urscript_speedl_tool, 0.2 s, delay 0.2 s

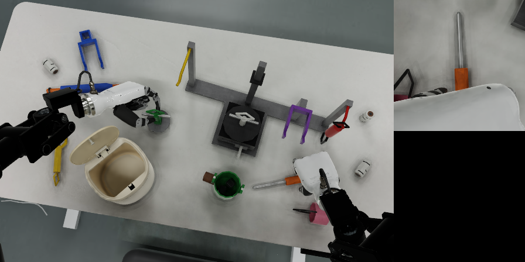R 252 948 124, -27 96 -10, -13 7 99, 34, tips -42 127 184, -42 179 195, -48 131 147, -67 136 137, -87 143 130. L -100 913 279, 76 51 -41, 49 -2 87, 14, tips 17 115 195, 17 167 199, 28 130 154, 49 134 149, 71 139 144. Camera 967, 0 97 26, 100 0 0

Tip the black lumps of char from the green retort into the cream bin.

speedl(in_tool([-0.006, 0.011, -0.180, -0.04, -0.19, 0.02]), a=5) # right
rq_move(145) # right
set_thumb([0.000, 0.000, 0.000]) # right
set_index([0.000, 0.000, 0.000]) # right
set_middle([0.000, 0.000, 0.000]) # right
set_ring([0.000, 0.000, 0.000]) # right
set_little([0.000, 0.000, 0.000]) # right
speedl(in_tool([0.005, 0.001, -0.007, 0.04, 0.01, -0.01]), a=5) # left
rq_move(164) # left
set_thumb([0.000, 0.000, 0.000]) # left
set_index([0.000, 0.000, 0.000]) # left
set_middle([0.000, 0.000, 0.000]) # left
set_ring([0.000, 0.000, 0.000]) # left
set_little([0.000, 0.000, 0.000]) # left
